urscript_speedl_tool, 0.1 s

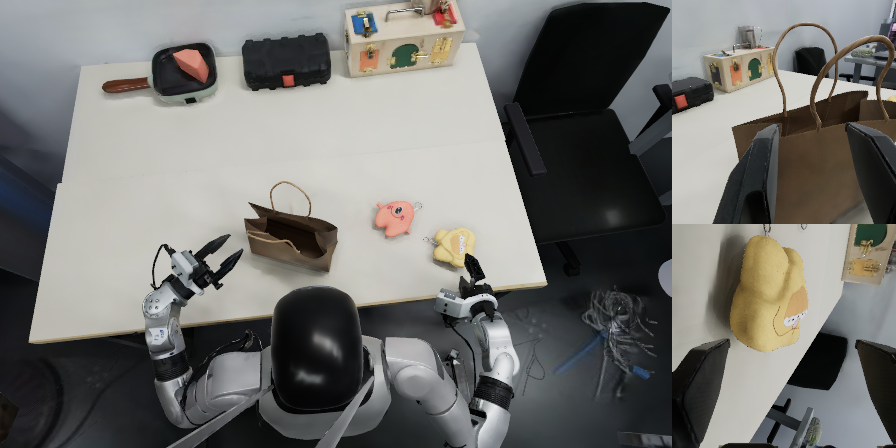R 278 901 256, -9 44 89, -4 -90 44, 71. L -215 780 271, 74 -6 67, 68 -1 -74, 36. Camera 976, -1 93 38, 100 1 0

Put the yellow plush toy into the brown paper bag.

speedl(in_tool([-0.007, -0.047, 0.044, 0.00, 0.00, 0.00]), a=5) # right
rq_move(28) # right
speedl(in_tool([0.000, 0.000, 0.000, 0.00, 0.00, 0.00]), a=5) # left
rq_move(142) # left
